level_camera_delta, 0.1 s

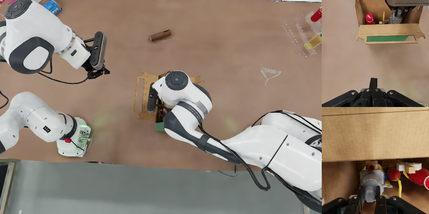R 51 877 225, 0 100 0, 8 0 100, 23. L -217 701 340, 34 94 -1, -5 0 -100, 0. Camera 1114, 1 96 26, 100 -1 0

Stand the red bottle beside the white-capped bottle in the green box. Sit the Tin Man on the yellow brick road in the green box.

R498511499500500500477 L500500500500500500501
